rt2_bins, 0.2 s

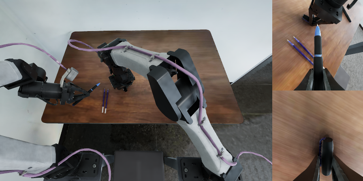R 335 84 13, -3 -2 -100, 49 -87 0, 15. L 258 228 99, 19 -78 -59, -62 -56 55, 12. Camera 53 1 555, 44 4 -90, 4 -100 -3

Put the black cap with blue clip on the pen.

0 131 126 139 138 125 104 255 131 120 130 125 131 127 255
